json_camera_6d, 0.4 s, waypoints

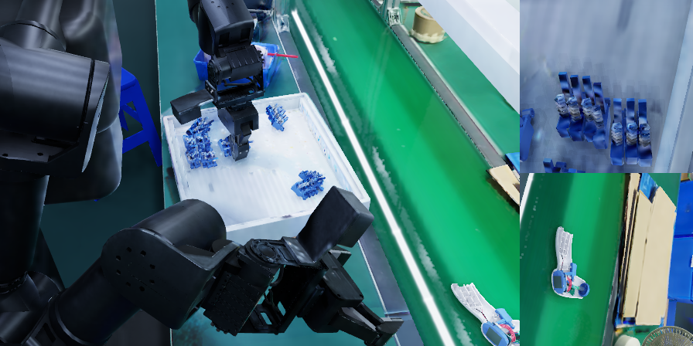R 146 151 688, 77 17 62, 42 59 -69, 107. L -42 -43 1143, 1 74 67, -46 -59 67, 0. Camera 780, -1 -74 -67
{"right": {"position": [0.146, 0.151, 0.688], "rotation": [0.479, -0.787, -0.387, 0.421, 0.594, -0.686], "gripper": 0.107}, "left": {"position": [-0.042, -0.043, 1.143], "rotation": [-0.889, 0.314, -0.334, -0.458, -0.590, 0.665], "gripper": 0.000}}

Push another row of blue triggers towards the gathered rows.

{"right": {"position": [0.146, 0.151, 0.688], "rotation": [0.479, -0.787, -0.387, 0.421, 0.594, -0.686], "gripper": 0.107}, "left": {"position": [-0.045, -0.055, 1.143], "rotation": [-0.887, 0.318, -0.334, -0.461, -0.590, 0.663], "gripper": 0.000}}
